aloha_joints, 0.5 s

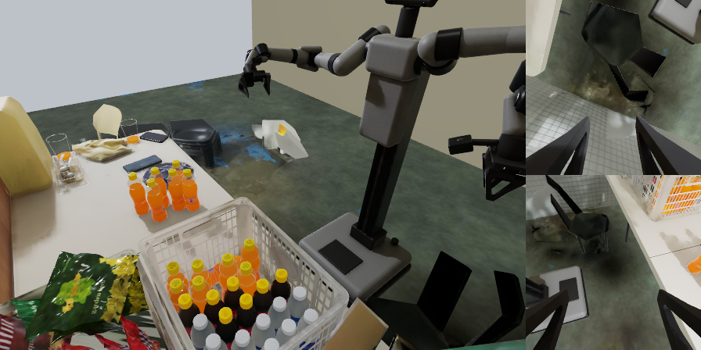R joints 36 78 61 -111 50 13 -90, 421 -353 353, 22 80 -56, 96 -27 0, 89. L joints -30 103 -20 -105 14 20 -81, 420 517 381, -1 0 -100, -89 -45 0, 45. Torso joints 680. Base. Camera 1124 641 772, -49 -67 -56, -81 59 0
[-0.529, 1.804, -0.341, -1.825, 0.242, 0.347, -1.418, 0.50, 0.633, 1.356, 1.073, -1.943, 0.878, 0.220, -1.578, 0.99, 0.680, 0.000, 0.000, 0.000]

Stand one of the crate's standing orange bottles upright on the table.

[-0.529, 1.804, -0.340, -1.825, 0.242, 0.348, -1.417, 0.50, 0.633, 1.356, 1.073, -1.943, 0.878, 0.220, -1.578, 0.99, 0.680, 0.021, -0.013, 0.000]
